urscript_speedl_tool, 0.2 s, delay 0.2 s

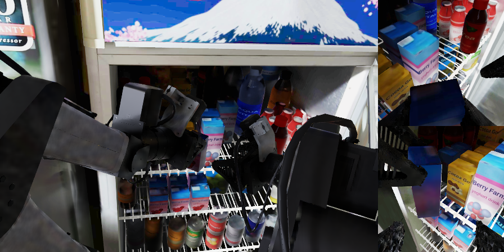R 111 422 524, -73 33 60, 63 0 77, 62. L 45 399 547, 62 40 68, 74 -1 -67, 39. Camera 529, 5 55 83, 100 -8 0

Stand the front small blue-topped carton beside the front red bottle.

speedl(in_tool([0.001, 0.002, 0.000, 0.00, 0.00, 0.00]), a=5) # right
rq_move(88) # right
speedl(in_tool([0.006, 0.008, 0.004, -0.07, 0.01, 0.03]), a=5) # left
rq_move(168) # left
